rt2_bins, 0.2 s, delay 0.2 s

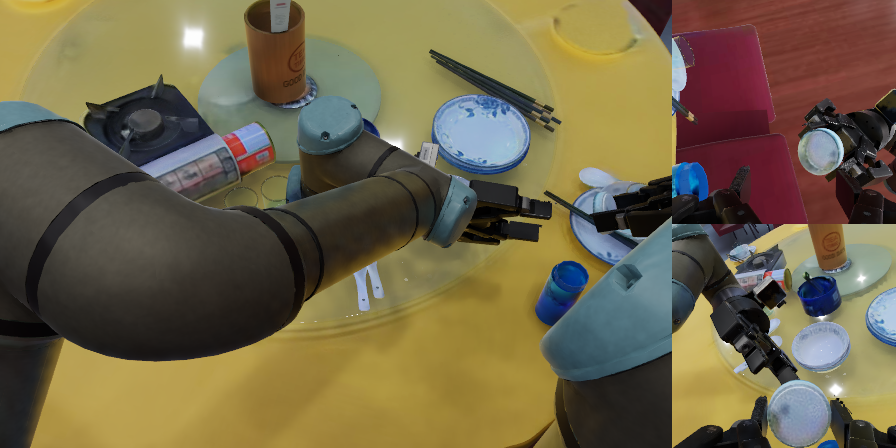R 490 -349 242, 29 72 -63, 74 -58 -33, 50. L 505 -276 203, -17 -98 3, -24 7 97, 68. Camera -5 1 881, 60 -2 -80, -1 -100 2

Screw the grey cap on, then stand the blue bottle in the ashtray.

0 125 128 123 114 137 121 227 124 128 120 133 103 134 58
